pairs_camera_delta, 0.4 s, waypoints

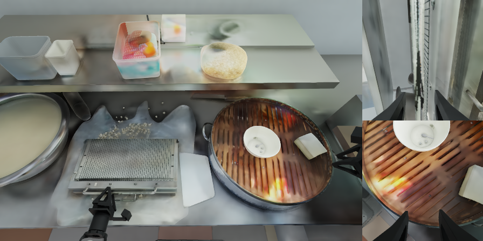R 497 127 562, -36 20 91, 72 -57 40, 35. L -289 288 721, 1 -67 74, -1 74 67, 33. Base. Camera 849, 0 -57 -82

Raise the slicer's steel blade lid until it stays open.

R: position x=-1 y=+0 z=+0 rotation rx=-0.3 ry=-0.3 rz=-0.1 grip=+1 | L: position x=+3 y=-21 z=-8 rotation rx=-14.2 ry=+0.7 rz=-1.3 grip=-12 | base forward=+0 left=+0 turn_left=-0.1
